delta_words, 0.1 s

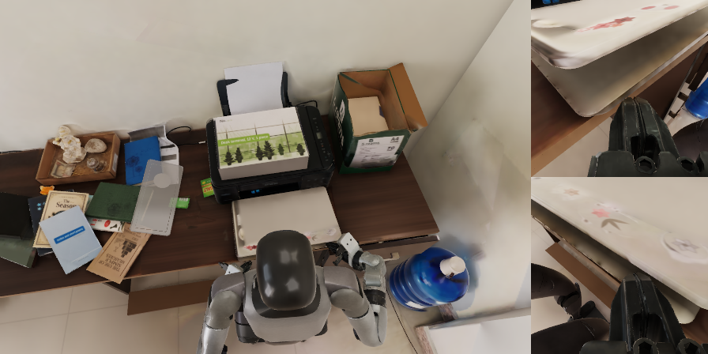R 207 1026 345, -66 52 54, 66 5 75, 0. L -66 1062 292, 58 29 76, 80 -2 -60, 0. Camera 1066, -1 86 52, 100 1 0

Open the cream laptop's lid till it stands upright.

R left 6 up 48 away 22 tipaway 5 cw 1 tipleft 2 L left 7 up 5 away 10 tipaway 2 ccw 2
